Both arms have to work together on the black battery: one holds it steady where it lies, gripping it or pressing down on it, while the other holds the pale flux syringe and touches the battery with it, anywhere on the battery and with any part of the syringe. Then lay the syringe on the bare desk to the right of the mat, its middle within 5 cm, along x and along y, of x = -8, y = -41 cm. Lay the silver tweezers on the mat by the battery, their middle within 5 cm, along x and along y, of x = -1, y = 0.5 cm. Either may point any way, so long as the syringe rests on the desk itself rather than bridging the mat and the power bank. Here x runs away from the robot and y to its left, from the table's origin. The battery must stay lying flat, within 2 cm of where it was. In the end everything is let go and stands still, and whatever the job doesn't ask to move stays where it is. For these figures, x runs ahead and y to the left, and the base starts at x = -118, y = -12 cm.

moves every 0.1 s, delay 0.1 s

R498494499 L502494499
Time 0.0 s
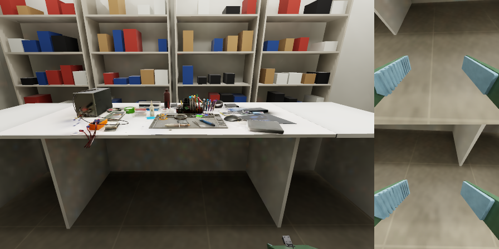C519 R601693396500567574600498501086e607659260 L395706384497565576600503502086e394662246 E500519

R494489498499499500500 L504491498499502501500
R493487497 L504489498499503501500
R493486498499499501500 L504489498499503500500
R493487498499499501500 L504490498
R494490498 L503493498499502501500
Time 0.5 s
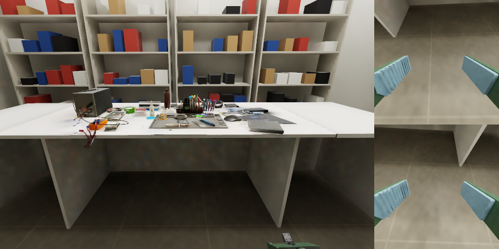C519 R599687394500569573600498503086e607659261 L397699384500565576600502499086e392661246 E500519

R494491498499499500500 L503492498499503501500
R493488498 L503490497
R493486498499498500500 L503489498499502501500
R493487497 L505490498499503501500
R493487497499499501500 L504489498
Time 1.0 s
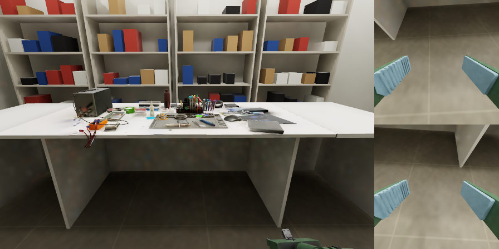C519 R598681393499570572600498504086e607659263 L399693383502566575600502495086e389661246 E500519

R493487497498499501500 L504489497499502501500
R492486498 L504489498499503501500
R493489499499499500500 L503492498
R494489498 L503492498499502501500
R494487497499499500500 L504491498499503500500
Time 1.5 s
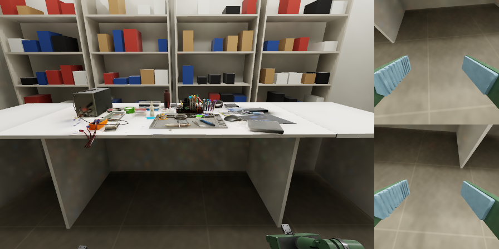C519 R595675392498571570600498506086e607658267 L402687382504566575600503492086e387661248 E500519

R493486497 L504489498499503500500
R493487498499498500500 L504489498499502501500
R493487498 L504488498500502501500
R493487497 L504489498499503501500
R493487497499499501500 L504490498499503501500
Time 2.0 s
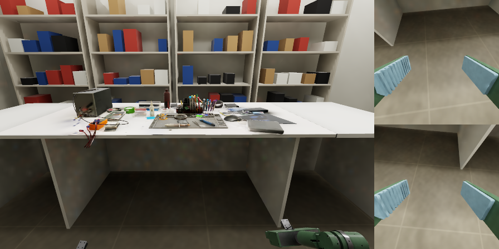C519 R593668391497572569600497508086e606657270 L404680382508566574599502488086e385660250 E500519

R493489498 L503491499
R494489498499499500500 L503492498499502501500
R493487497 L504490498499503501500
R493486498499499500500 L504489498
R493487498499498500500 L504489498499502501500
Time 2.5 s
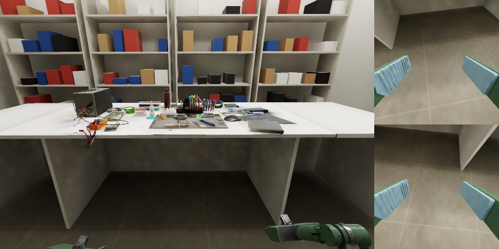C519 R591660390496574568600497509086e606656274 L407673381511566574599502484086e382659253 E500519

R493487497 L504489498499503501500
R493487497499499501500 L504489498499503501500
R493487498498499500500 L504490498
R494488498 L503491499499502501500
R494488498499499501500 L503491499499503500500
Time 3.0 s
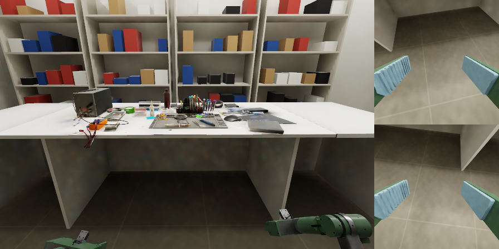C519 R589654389495575566599497511086e606654279 L409667381513567573598502480086e381658257 E500519

R493488497 L504489498
R493486497499498500500 L504489498500502501500
R493486497 L504489498500503501500
R493487497 L504489498499503501500
R493487497499499500500 L504489498
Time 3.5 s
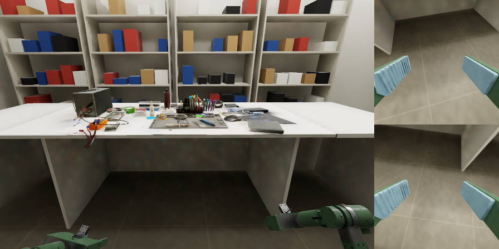C519 R586647388494576565599497513086e605651285 L412659380517567572597502476086e379657261 E500519

R493487498 L503489498499502501500
R494488498499499500500 L503492499
R494488497 L503491499499502501500
R494487497499498501500 L504490498499503501500
R493487497 L503489498
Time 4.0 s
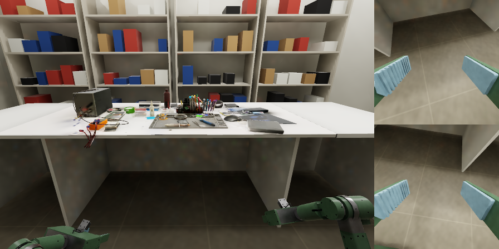C519 R584641386493577563599497515086e604649290 L414653380519567571596502473086e379655266 E500519

R493487498499499500500 L503489499500502501500
R493486498 L504488499500503501500
R494486497499499500500 L504489498499503501500
R493487497 L504489498
R494489498499498500500 L503491499499502501500
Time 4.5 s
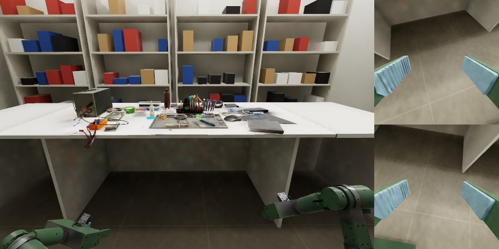C519 R582633385492578562599497516086e603645296 L417646379522568570595502469086e377653271 E500519

R494488497 L503491499
R494487497499499500500 L503490498499502501500
R493487497 L504489498499503500500
R493486497499499500500 L504489499
R493486497498498500500 L503489499500502501500
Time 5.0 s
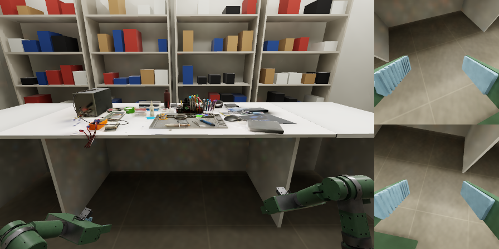C519 R580627384492579561598497518086e602642301 L419640378524568569594502465086e377651277 E500519

R493487498 L503489498500503501500
R493486497 L504489498499503501500
R494489497499499500500 L503491499
R494489498 L503490499499502501500
R494487497499498500500e503489511 L503489498
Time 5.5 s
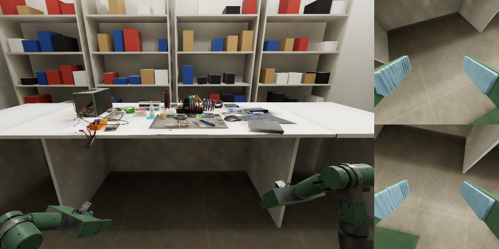C519 R578621383491580559598497520086e600637307 L421633378527568568592502461086e377648282 E500519

R494487497e505489512 L503489499500502501500
R494486497 L504489499500503501500
R493486497499499500500 L504489498
R494487497498498500500 L503489498499502501500
R494487497 L503489499
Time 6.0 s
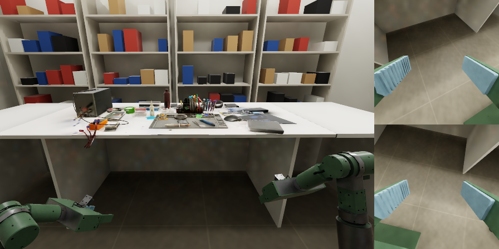C519 R576614382490581558598497522086e601631313 L424626377530568567591502458086e377645289 E500519

R494488497 L503491499499502501500
R494488497499499500500 L503491499
R493487497e504487510 L503489499500502501500
R493486497499498500500e505486511 L504488499500503501500
R495487497 L504488498499503501500
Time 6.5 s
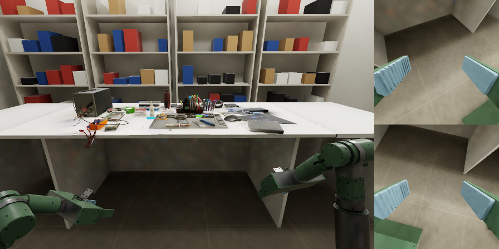C519 R573607381489582556597497523086e600625318 L426619377532568566589502455086e377641295 E500519

R494487497 L503488498
R494486497499499500500 L503488499499502501500
R493486497498498500500 L503489499
R494489497 L503491499500502500500
R497489497 L503491499500503500500
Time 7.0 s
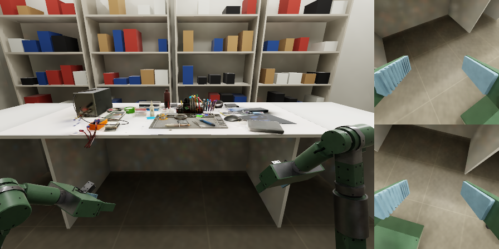C519 R571600380488583555597498525086e605616324 L429612376535569564587501451086e378636302 E500519

R495487497499499500500 L503490499
R495486497 L503488499499502501500
R495486496499498499500 L503488499
R495487497 L503489499499502501500
R495487497 L504489499499503501500
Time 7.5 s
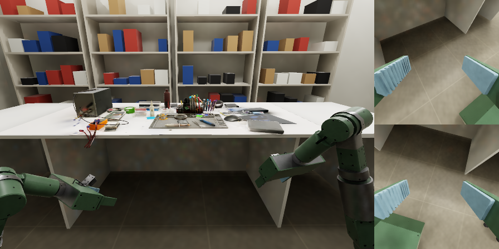C519 R569593379487584553596498527086e612607328 L431606375537569562585501447086e379631307 E500519

R494487496499498500500 L503488499
R495489497 L502491499500501501500
R495488497 L503490499500502501500
R495487497498499499500 L503489499499502501500
R495485497 L503487498499502501500e494480498
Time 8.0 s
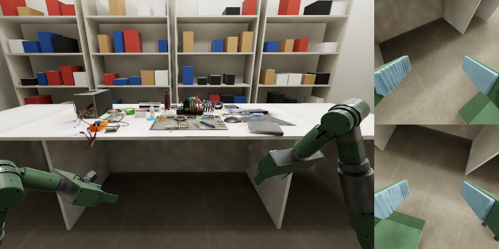C518 R566587374486585551596498529086e613599326 L433599371539569561584501445086e379625306 E500519

R494485496 L503487498499502501500e494481499
R494486496499498500500 L503488499499502501500
R494486497 L503488499500503501500
R494486497499499500500 L503488499
R495488496 L503490499499502501500
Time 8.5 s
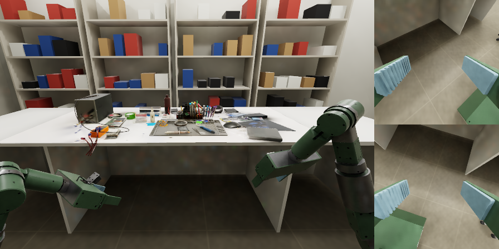C519 R564591376486585550595498531086e613601329 L435603373542569559581501441086e378628308 E500519

R495488496499499500500 L503490498
R495487497498498499500 L503489498499502501500
R494486497 L503488499
R494485496 L503487499499502501500
R494486496499499500500 L503487499499503501500
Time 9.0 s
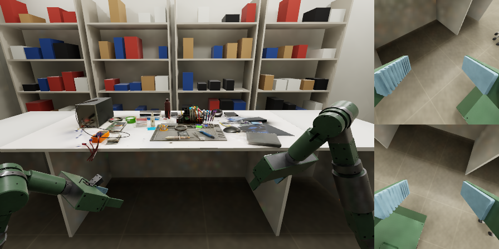C518 R562592373486586548595498531086e612601327 L437604372544570557579501438086e378628306 E500519

R494486496498498500500 L503487499
R494486496 L503488499500502501500
R495487497 L503490499
R495488497499499500500 L503490498499502501500
R495487496 L503489498
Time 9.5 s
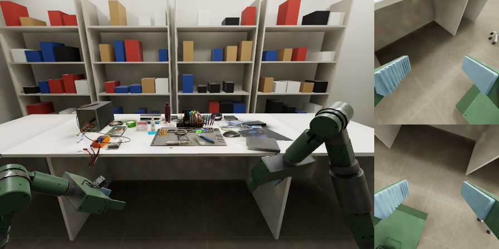C519 R561596373484587547594499534086e612604329 L441608371546570555577500436086e380631307 E500519

R494486496499498499500 L503488499499502501500
R494486497 L503487499499503501500
R494485496499499500500 L503487499
R494486496498499500500 L503488498500502501500
R495486497 L503488498500503501500
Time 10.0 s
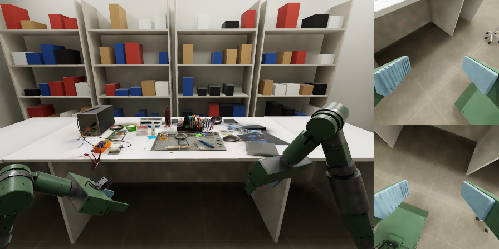C518 R561596370484588544593499536086e614603328 L446608369548570553574500433086e384631304 E500519

R495488497499498500500 L502490499
R495488496 L503489499499502501500
R495487496499499499500 L503489499
R494485496 L503488499499502501500
R494485496499499500500 L503488498
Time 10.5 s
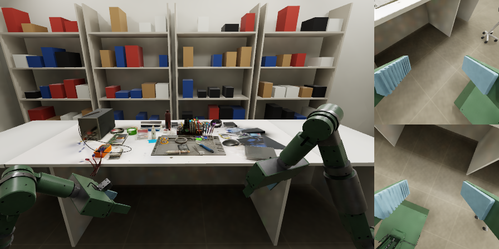C519 R555599371484589543593499537086e609605329 L444611371550570551572500430086e380633306 E500519

R494486496498498500500 L503487499500502501500
R494486496 L503488499500503501500
R495485497 L503488498
R495488497499499500500 L503490499499502501500
R495488496499498499500 L503490499
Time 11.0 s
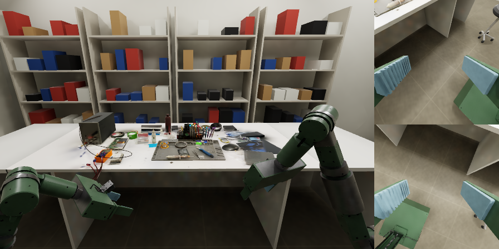C519 R554598368483590541592500538086e608603328 L447610369552570548568500427086e381631305 E500519

R495487496 L503489499499502501500
R494486496499499500500 L503487499499503501500
R494486496498499500500 L503488498
R494486496 L503488498500502501500
R495487497499498500500 L502490499
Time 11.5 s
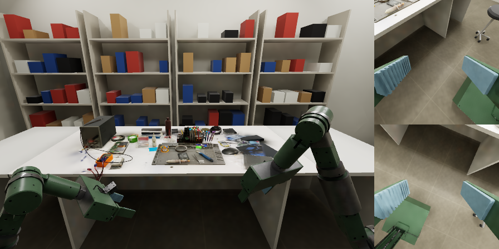C518 R547597372483590539592500539086e604601333 L445608374553571546566500425086e377630311 E500519

R497493498 L500496500
R499498499
L499502500
R499500498 L499502499
R498500498
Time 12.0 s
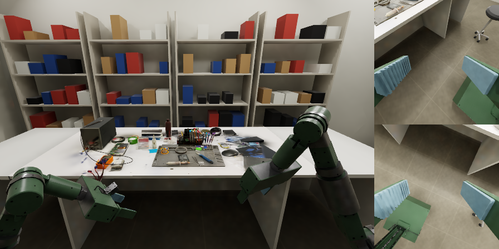C518 R551600368482591538591500541086e607603330 L450612369553571546566500425086e382632306 E500519

R498500499
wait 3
B505501501
B510502501
B515502500
B518503500
B519503500
B520503500
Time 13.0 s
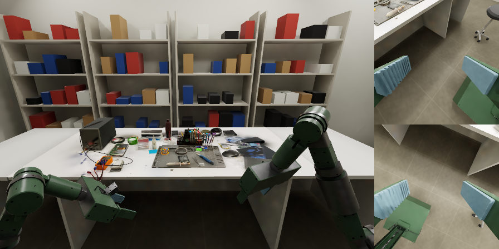C518 R552601370482591538590500543086e609604333 L451613369553571547567500426086e384633305 E500519

B520504500
B520504500
B520504500
B519503500
B519503500
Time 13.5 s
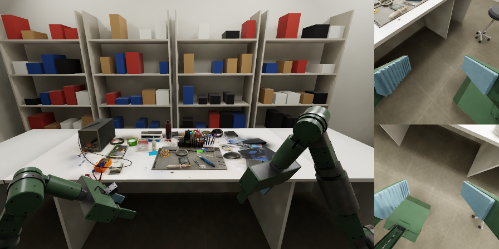C519 R550600372482591538591500542086e606603334 L449612373553571546566500425086e382632310 E500519

B519503500
B519504500
B519504500
B519504500
B519503500
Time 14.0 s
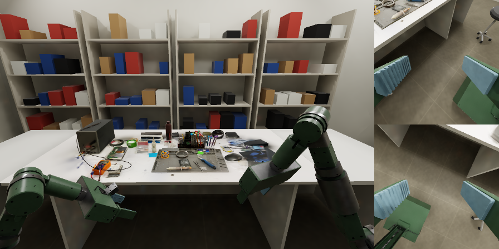C519 R551603369482591538590500543086e609606332 L451614368552571547567500426086e384635304 E500519

B520503500
B520503500
B520503500
B520504500
B519504500
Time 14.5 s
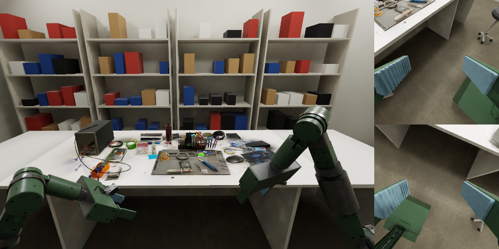C518 R551599370482591538591500541086e607602331 L450611371553571546566500425086e382631307 E500519

B519504500
B519504500
B519503500
B519503500
B520503500
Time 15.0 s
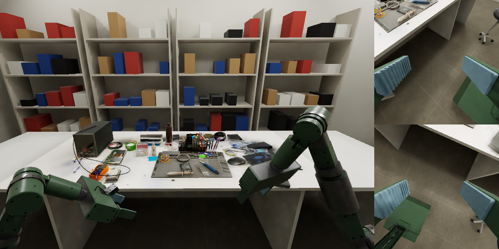C517 R549597368482591538591500541086e606601330 L449609370553571546565500424086e381630307 E500519

B520503500
B520504500
B520504500
B519504501
B519503500
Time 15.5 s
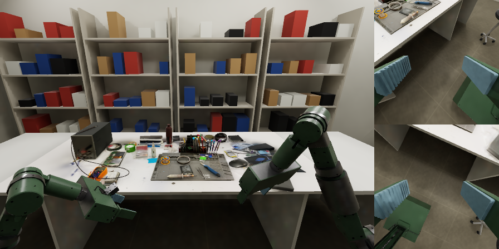C518 R551599369483591539592500540086e607603330 L450611371554571545564500424086e382631309 E500519

B519503500
B519503500
B519504500
B520504500
B520504500
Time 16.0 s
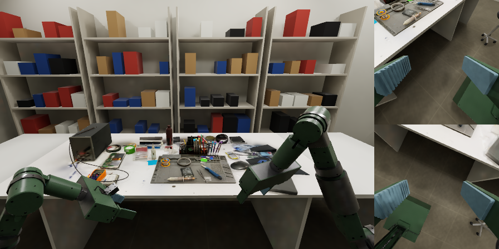C519 R551604371482591538591500542086e608607333 L451616372553571546566500425086e383636308 E500519

B520503500
B519503500
B519503500
B519503500
B519504500
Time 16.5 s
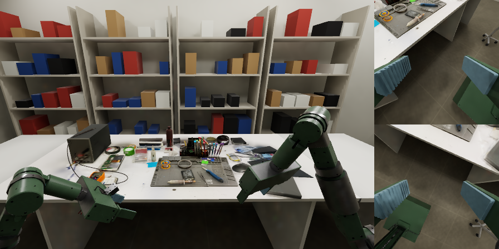C519 R551600368482591538591500541086e607604329 L450612369553571546565500424086e382632306 E500519

B520504500
B520504500
B520504500
B520503500
B519503500
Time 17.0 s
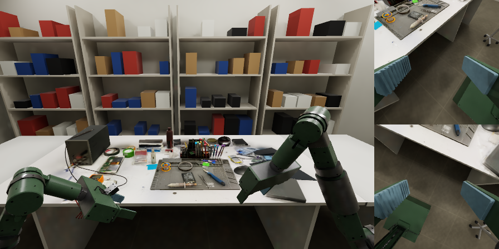C519 R552602368482591538590500543086e610606331 L452614367552571547567500426086e385635303 E500519

B519503500
B519503500
B519504500
B519504500
B520504500
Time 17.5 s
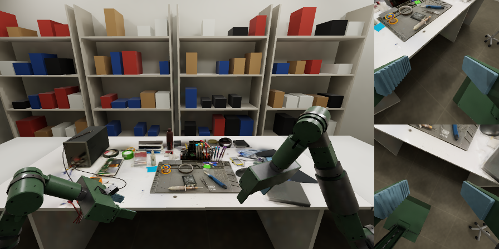C519 R547604371482591538591500541086e604607333 L447616372553571546565500424086e378636309 E500519

B520503500
B520503500
B520503500
B519504500
B519504500
